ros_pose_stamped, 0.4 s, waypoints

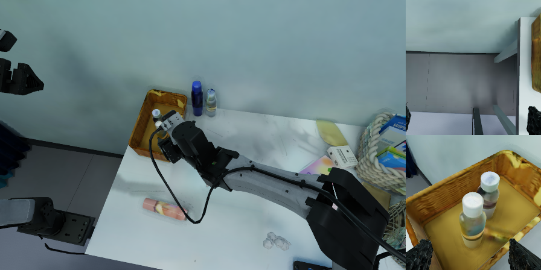R 298 110 140, 55 69 -48, 78 -62 1, 63. L 275 446 322, 49 1 -87, 2 -100 1, 94. Camera -5 -52 710, 49 9 -87, 18 -98 0
right_pose: {position: {x: 0.2981, y: 0.1103, z: 0.1397}, orientation: {x: -0.773, y: -0.376, z: -0.462, w: 0.221}}
right_gripper: {position: 0.0628}
left_pose: {position: {x: 0.2750, y: 0.4463, z: 0.3225}, orientation: {x: 0.967, y: 0.013, z: 0.254, w: 0.001}}
left_gripper: {position: 0.0940}

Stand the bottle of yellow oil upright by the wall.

right_pose: {position: {x: 0.2982, y: 0.1107, z: 0.1512}, orientation: {x: -0.776, y: -0.363, z: -0.467, w: 0.217}}
right_gripper: {position: 0.0632}
left_pose: {position: {x: 0.2750, y: 0.4463, z: 0.3226}, orientation: {x: 0.967, y: 0.013, z: 0.255, w: 0.001}}
